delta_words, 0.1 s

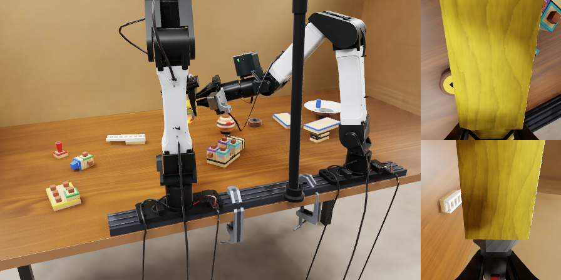R -49 347 1097, -97 26 4, -26 -96 -5, 16. L -62 349 985, 27 96 0, 96 -27 -3, 30. Camera 517, 0 40 92, 100 1 0

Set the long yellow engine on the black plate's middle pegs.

R right 0 tipaway 0 close 16 L right 0 tipaway 0 open 20
